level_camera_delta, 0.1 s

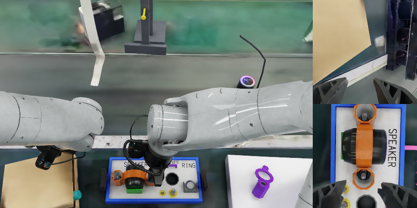R 2 751 306, -18 98 0, 0 0 100, 44. L -323 702 349, -66 74 14, -73 -68 7, 31. Camera 855, 1 81 58, 100 -1 0

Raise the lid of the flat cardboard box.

R511502509500499495524 L500500500500500500499
